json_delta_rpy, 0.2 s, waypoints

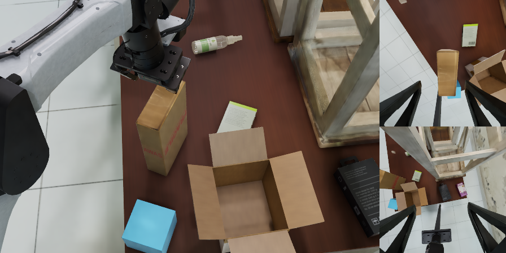R 278 -360 496, 48 0 -88, -1 -100 0, 98. L 439 75 271, 15 -5 -99, -37 -93 -1, 80. Camera 0 -4 850, 51 2 -86, 1 -100 -1

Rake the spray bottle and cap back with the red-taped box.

{"left": {"position": {"x": -3.7, "y": -2.7, "z": -3.8}, "rotation": {"roll": 0.0, "pitch": 1.6, "yaw": -0.5}}}
